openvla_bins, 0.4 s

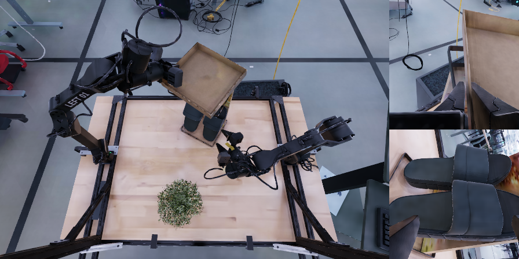R 116 40 817, -51 -63 58, 19 -74 -64, 79. L -63 -214 629, 64 -40 66, 76 47 -45, 3. Camera 931, -1 -41 -91

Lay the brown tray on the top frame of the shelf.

93 166 152 76 101 101 254 128 128 128 128 128 128 0
